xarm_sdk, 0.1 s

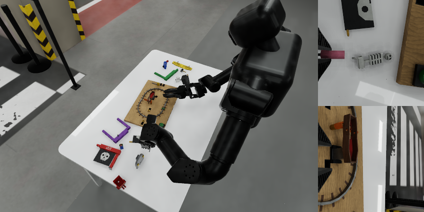R 477 -79 80, 89 25 -37, 24 -97 -8, 30. L 360 297 43, 9 -25 -96, -95 -32 -1, 11. Camera 49 745 1082, 31 -55 -78, -87 -50 0
right.set_servo_cartesian([476.8, -79.4, 79.9, -167.6, -67.6, 2.4])
right.set_gripper_position(258)
left.set_servo_cartesian([360.5, 296.8, 42.5, -179.7, -15.5, -71.6])
left.set_gripper_position(95)

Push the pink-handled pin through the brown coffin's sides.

right.set_servo_cartesian([463.5, -74.7, 106.8, -160.7, -62.6, 0.6])
right.set_gripper_position(261)
left.set_servo_cartesian([366.7, 267.7, 64.0, -176.3, -18.7, -77.4])
left.set_gripper_position(0)
